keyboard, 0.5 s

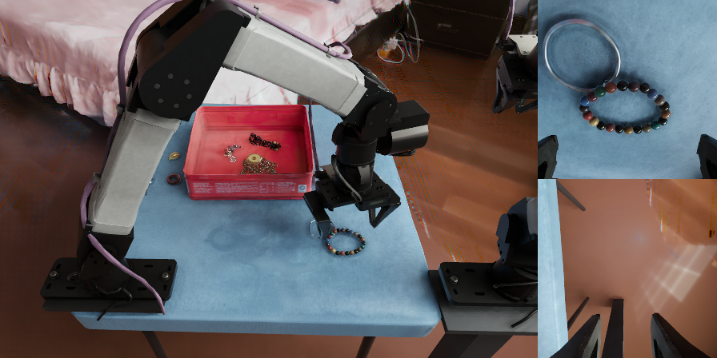R 404 364 548, 1 95 32, 100 0 -3, 32. L 129 511 408, 4 99 -14, 96 0 27, 89. Camera 557, -1 70 72, 100 1 0

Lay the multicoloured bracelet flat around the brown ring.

L> a1 f25 q1
